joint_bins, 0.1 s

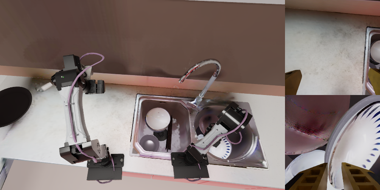R joints -51 113 20 21 9 -3, 133 -434 101, 7 -33 -94, -77 -62 16, 19. L joints 13 78 99 -84 7 10, 276 272 521, 47 -2 -88, 1 -100 2, 94. Camera -169 27 1145, 54 -1 -84, -2 -100 -1

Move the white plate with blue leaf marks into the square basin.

128 128 128 128 128 128 41 128 128 128 128 128 128 255
